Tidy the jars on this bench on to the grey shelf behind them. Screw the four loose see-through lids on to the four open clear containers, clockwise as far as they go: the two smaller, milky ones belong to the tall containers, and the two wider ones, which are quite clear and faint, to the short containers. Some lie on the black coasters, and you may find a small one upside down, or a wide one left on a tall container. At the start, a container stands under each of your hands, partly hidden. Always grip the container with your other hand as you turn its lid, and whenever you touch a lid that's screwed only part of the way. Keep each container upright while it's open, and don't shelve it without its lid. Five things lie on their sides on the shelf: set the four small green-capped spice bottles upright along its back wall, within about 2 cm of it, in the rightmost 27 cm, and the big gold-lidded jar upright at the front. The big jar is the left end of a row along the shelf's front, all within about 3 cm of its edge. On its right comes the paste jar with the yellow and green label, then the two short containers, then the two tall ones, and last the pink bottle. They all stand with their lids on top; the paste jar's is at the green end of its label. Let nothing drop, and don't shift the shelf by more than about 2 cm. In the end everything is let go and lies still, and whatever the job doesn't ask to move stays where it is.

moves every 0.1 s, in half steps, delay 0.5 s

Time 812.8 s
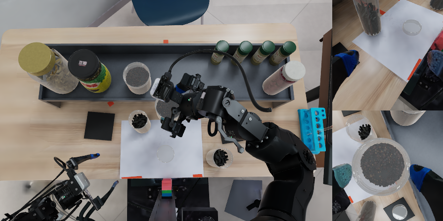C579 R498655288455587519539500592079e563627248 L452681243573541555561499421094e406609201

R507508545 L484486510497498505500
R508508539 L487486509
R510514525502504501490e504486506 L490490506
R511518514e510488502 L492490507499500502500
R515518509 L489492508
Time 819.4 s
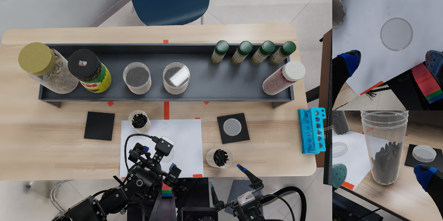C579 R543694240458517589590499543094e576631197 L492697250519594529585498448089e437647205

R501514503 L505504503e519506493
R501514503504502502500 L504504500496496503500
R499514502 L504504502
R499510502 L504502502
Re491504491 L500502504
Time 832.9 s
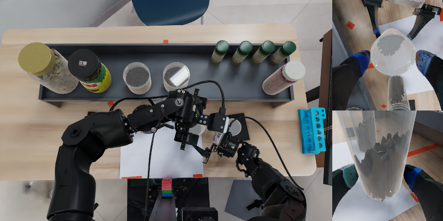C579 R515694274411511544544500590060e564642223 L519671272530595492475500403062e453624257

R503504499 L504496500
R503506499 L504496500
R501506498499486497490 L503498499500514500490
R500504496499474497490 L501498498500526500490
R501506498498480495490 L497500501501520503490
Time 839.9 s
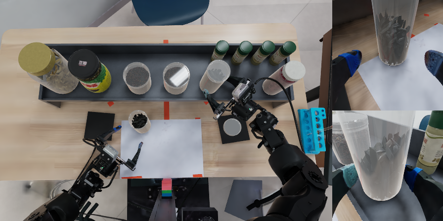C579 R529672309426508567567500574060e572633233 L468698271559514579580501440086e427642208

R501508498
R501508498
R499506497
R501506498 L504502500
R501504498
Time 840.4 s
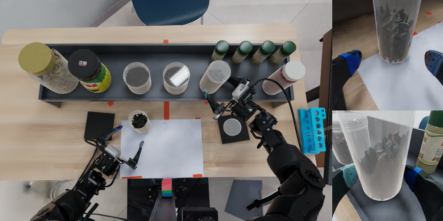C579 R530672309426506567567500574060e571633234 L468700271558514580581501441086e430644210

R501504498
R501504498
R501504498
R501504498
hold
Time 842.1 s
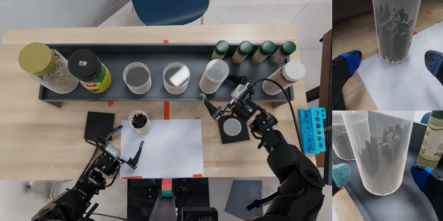C579 R530674309426509567567499574087e571633234 L468701271559514580581501441086e430644210

R538486467
R543474461500502496500
R530460465498504495500
R506434469495502491500
R491420472494502488500
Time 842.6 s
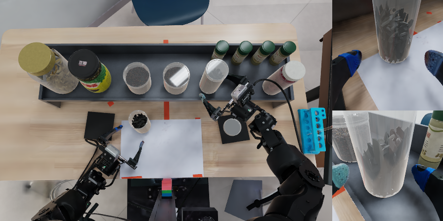C579 R529674308426508566567500575088e572632233 L468701271559514580580501441086e431644210

R480396473495504487500
R473388472492504485500
R472386471489502481500
R472392471490502480500
R486426469488500479500
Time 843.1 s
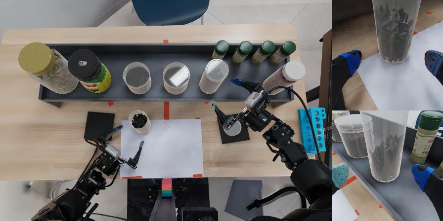C579 R537665300429514569570499572088e583623223 L468701271559514580580501441086e431644210

R498466466482496478500
R516518475483496481500
R523546484490494489500
R526554488490496493500
R527564489487498494500
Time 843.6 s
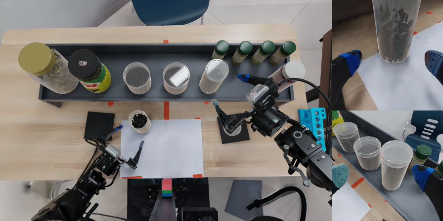C579 R533641294436533570573495569088e591602215 L468701271559514580580501441086e431644210

R526566488489496495500
R529574485489496495500
R522550491493498497500
R521550488491498496500
R523560484490496493500
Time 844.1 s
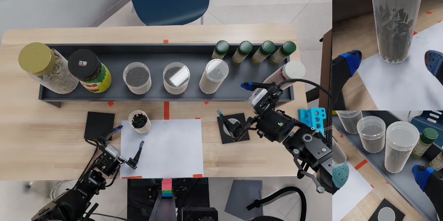C579 R538648289439549562569494572088e591598213 L468701271559514580580501441086e431644210

R530576479486496491500
R520550485491496496500
R520548481489498490500
R524556474487496485500
R528570464483494481500
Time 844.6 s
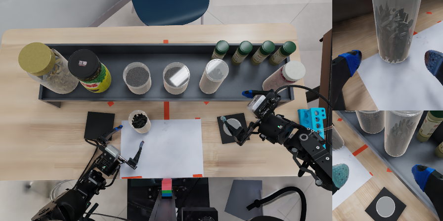C579 R543662286439556556566497575088e591602215 L468701271559514580580501441086e431644210

R519544478488498488500
R522544486488498488500
R527558489486496482500
R530564488485496480500
R526550492488498483500
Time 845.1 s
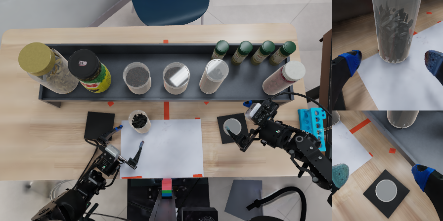C579 R548674281442565549563498578088e591606216 L468701271559514580580501441086e431644210

R524540496490500489500e492528503
R520534496492498489500e492524503
R516528499494500493500
R512518497496500494500
R509514495
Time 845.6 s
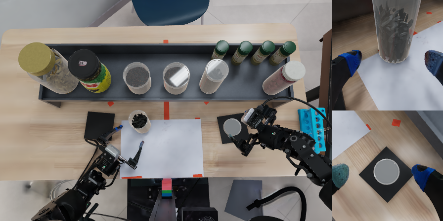C579 R554689277452579538561499580088e589611218 L468701271559514580580501441086e431644210

R507514494497498496500
R508516493495500496500
R508514493496500494500
R507514494496500494500
R507514494
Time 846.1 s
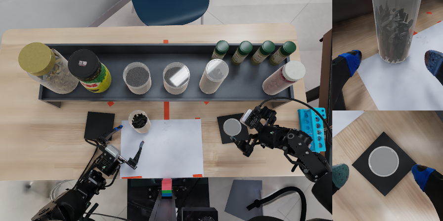C579 R557695276456583534560499580088e588615219 L468701271559514580580501441086e431644210

R506508496
R505504498
hold
hold
hold
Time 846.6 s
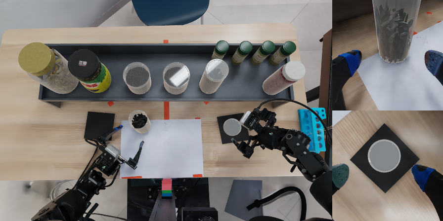C579 R559698275458586531560500580088e587616219 L468701271559514580580501441086e431644210

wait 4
R493518506498498499500 L512500512
R489530510 L522502524500498500500
R487528509 L524500525
R494522508 L517502521
R494520508 L510504520
R492518507 L511502519
R493514506 L511502514
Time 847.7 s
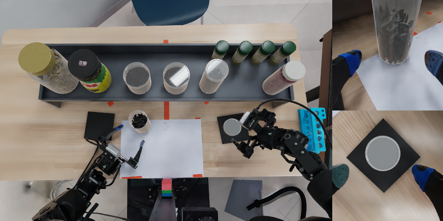C579 R558702275459586530559500581088e586619220 L470701273559513580581500441086e431645211

R498508504 L506504507
R496508505 L506504507
R496510505e496500514 L506504510
R491512505e495502515 L510502511
R496508505 L507502508
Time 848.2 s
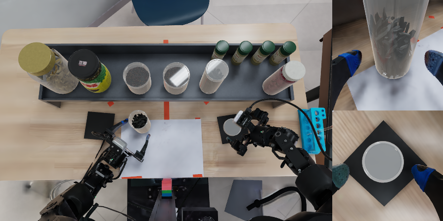C579 R557707277459586530559500581088e583623222 L473701277558513580581501441086e434646213

R498504504 L503502504
hold
hold
hold
hold
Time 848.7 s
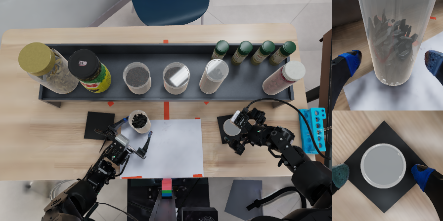C579 R555709277459587529559500581088e582624225 L475701280558513581581501442086e436647215

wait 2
R499498502501498498460 L500502500500500500460
R499498502501498498460 L500502500500500500460
R500500500500500500472 L502500501500500500471
R501500498500500500486 L500498500500500500486
R501500498498500499486 L500498500500500500486
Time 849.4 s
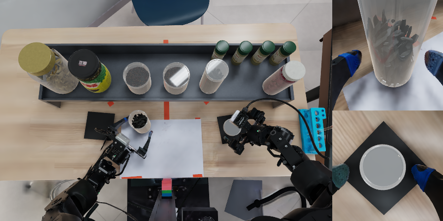C579 R555710278459586530559500581088e582625225 L475701280558513580581501441086e436647215

R501500498498500499486 L500498500500500500486
R484474497500492500490 L516490494500514500490
R471448495501484498490 L530482488500528500490
R475456501502488501490 L521484492501522498490
R471454502501488503490 L516482499503518499490
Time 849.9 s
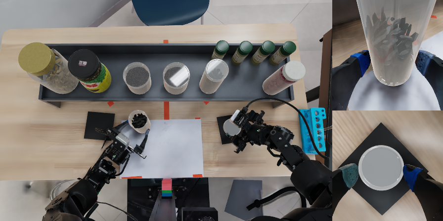C579 R555709278460586530559499581061e582624225 L475702280558514580581500441060e436647216

R465446495500484500490 L522484495500522500490
R456432499504480502490 L523482493500526500490
R455432497504480502490 L525480494503526499490
R456434495502480501490 L525480494503526499490
R456434495502480501490 L525480494503524499490
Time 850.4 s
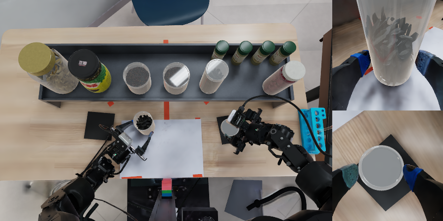C579 R551703276458587526552499585061e584621224 L480700278569514571572500431060e434646217

R456432495504480502490 L523480493503524499490
R458432496504480500490 L524480491501526498490
R461432495503482499490 L525482494501526498490
R460432496504480500490 L524480496503524499490
R460432496504478500490 L524484496502524501490
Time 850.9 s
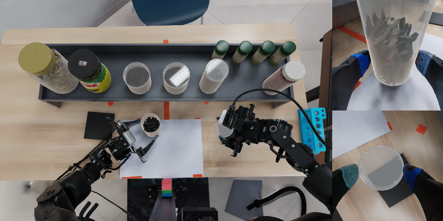C579 R541688274455587519538499593061e587615223 L487697275583514555555500417060e432644221

R460432496504478500490 L523484493502526501490
R457434497502474501490 L528482493501528498490
R453440497501470503490 L528482493501528498490e518500522
R462450502504474502490e491488538 L521486497502522501490e516502517
R464470501502478501490 L518486504501518498490
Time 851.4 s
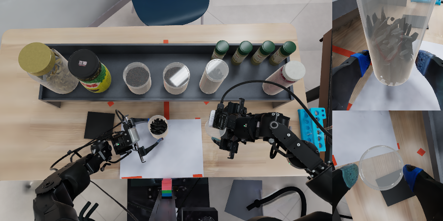C579 R531671272453588511521498598061e587612225 L493693272593515533533500406060e432642226

R465484499498480499490 L518486504501518498490
R466488497497482501490 L519490502501518498490
R477490502500486500490 L514492498500514500490
R486492502500490500490 L506496501502508501490
R487496500500492500490 L506496501502508501490
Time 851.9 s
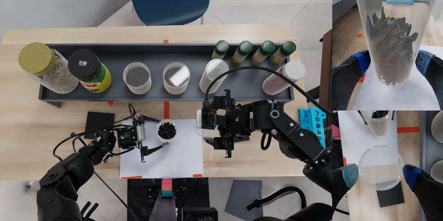C579 R521659271451587502500497600061e586609232 L499689269598514510510500401060e435641231

R487500500497494501490 L509494500500508500490
R487502500497492501490 L511492501500508500490
R487502500497492501490 L509494500501508498490
R487502500497492501490 L509494500501508498490e516504503
R491502500497492501490 L506496501e513506500
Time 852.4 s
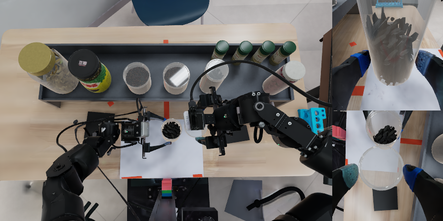C579 R515657270451587496489498599061e583604240 L502688269599514500499501400060e438641236

L503494508
hold
hold
hold
hold
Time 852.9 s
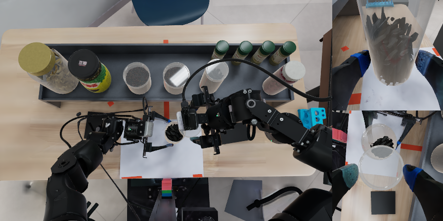C579 R511657270451587493485499599061e581605243 L505687268598515491491502400060e440640238

R482502496500500500490
R463504489
R459504487
R467504486e481534511
R481512493e487540500
R486514496
R496520500
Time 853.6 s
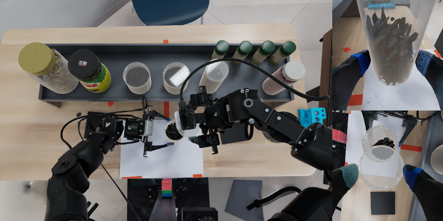C579 R508657270451587494485499599061e580606244 L505687268599514492492501400060e441641238

R498524504
R501518503e494534488
R504518502e493536486 L501494503
R506522501 L500492504
R508522502 L498496504
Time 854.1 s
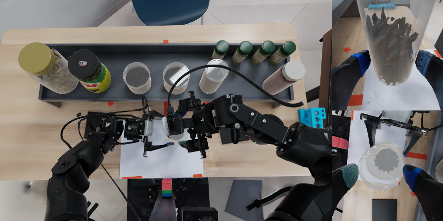C579 R503660268451587492484500599061e577612246 L505687268599514492492501400060e441641237

R504518502
R499516502
R502514501 L502494501
R503510499 L502494501
R504508500500516496490e502516487 L504492502499486497490
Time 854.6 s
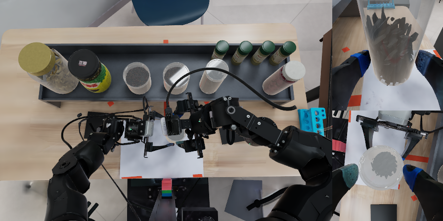C579 R502664268450586493484499599061e575617245 L505687268599514492491501400060e441641237

R506510501500532496490e506520478 L505492504499472497490
R504508495499536497490 L505490498501466494490
R507508494499536497490 L507492499501464494490
R507506494499536497490 L505492498500464496490
R507506494497536496490 L505492498499464497490
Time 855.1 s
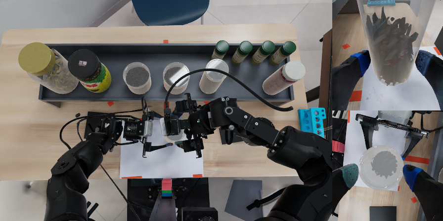C579 R502665269450586495488499599061e575619244 L504689269598517496495501400060e439641235

R507506494497536496490 L504490497502464496490
R507508494499536497490e499522479 L504492497502464496490
R508508493499536497490e497524479 L504492497499464497490
R507506494496538498490 L504492497499464497490
R508506497497538496490 L504490500500462496490
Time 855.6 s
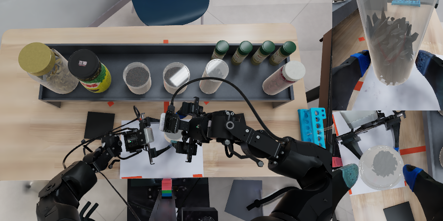C579 R501665269450586512521499598061e576622240 L504689269595516527527501404060e433644222

R509506500497538496490 L505490503500462496490
R500500500500500500490 L500500500500500500490
R500500500500500500490 L500500500500500500490
hold
R504504495497506496490 L503502493
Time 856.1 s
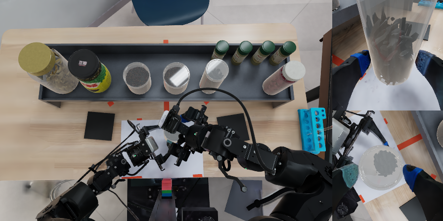C579 R501666269455586524546499589061e576626237 L504689269584516552553501415060e433646211

R505504498 L502504496
R505504498
R504504500
R505498498498498499490 L501502498501504503490
R504492500498492499490 L501502498501510503490
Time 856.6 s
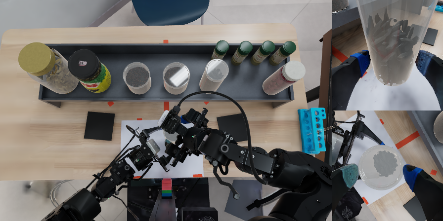C579 R501665269457586528552498585061e575627237 L504688269579515559560500420061e434646208

R504486500498488499490 L501502498501514503490
R501490498498492499490 L500504500499510502490
R500496496 L497508496
R499498493 L496508494
R498498495 L496508494
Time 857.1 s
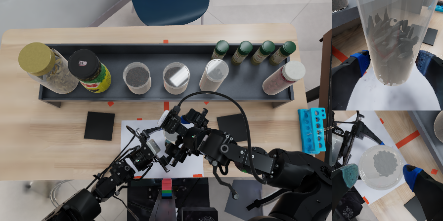C579 R501665269457586527552499586061e575627237 L504688269580515558559500419061e434646208

R498500495 L496510494
R498500495 L497510496
R499500497 L496508498
L496506498
L496506498
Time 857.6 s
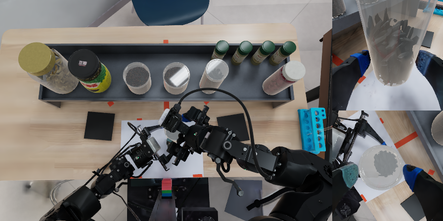C579 R502664270457586526550498587061e575626237 L505686270582513556556500417061e434646209

L498504499
L498504499
L498504499
L498504499
hold
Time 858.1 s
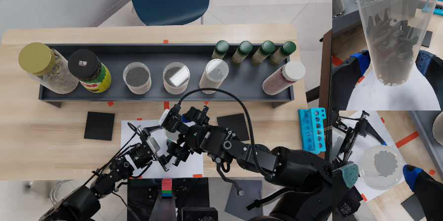C579 R502664269457586525549499587061e575626237 L505686269583513555555499417061e434646209

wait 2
R500498500502512501490 L497502501500486500490
R500498500502524501490 L499502502500474500490
R499498502502520501490 L500502500498480499490
R497496505501508503490 L498500504498490499490
R497494512503506504490 L495496511500494500490
R497494512503506504490 L496496514500494500490
R498494510503506504490 L497496512501494498490
R498494510503506504490 L497496512501494498490
R498494510503506504490 L495496511
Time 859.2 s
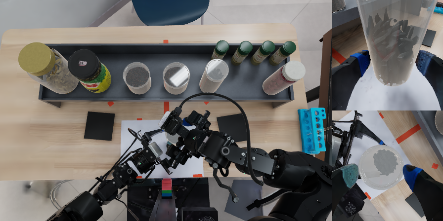C579 R503665267460588527555499584061e575627237 L505688267578514561561500421061e435647206

R498494508503506504490 L494498508
R499496506 L497498507
R500498504 L498498504
R500498504 L498500504
hold
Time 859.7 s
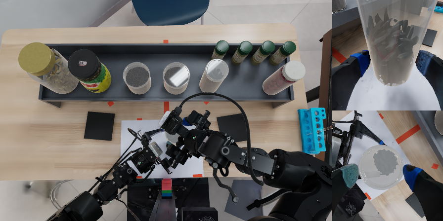C579 R502665268460587528555499583061e575627237 L505687268578514561562501421061e435647206

hold
hold
hold
hold
hold
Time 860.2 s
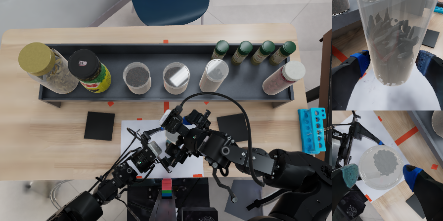C579 R502664268459587529557499582061e575627237 L505687269577514562563501422061e435647206

hold
L501502498497500501525
L500502500497500501525
R501502494 L508494493503506499519
R501504494 L512492488504508497500
R500502496 L509494491503506499500
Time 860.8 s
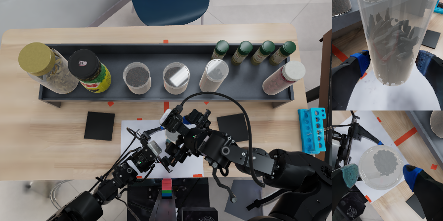C579 R502664269459586530558499582061e575627237 L505687269576514563564501423061e435647206

R501502498 L505498494
L504498495
L493496488
L481494480
L469494472
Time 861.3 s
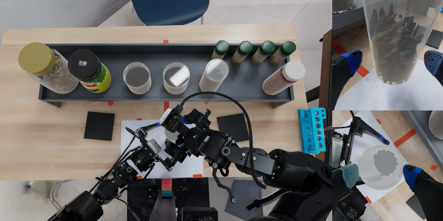C579 R502663269459586530558499581061e575627237 L504688270575515565565500424085e435646206

L465492470
R523486507498502499490 L459490474497496501500
R548468516 L455486479496492503500
R543470522505506498490 L470488488497494501500
R540466528506506501490 L474490494497494501500
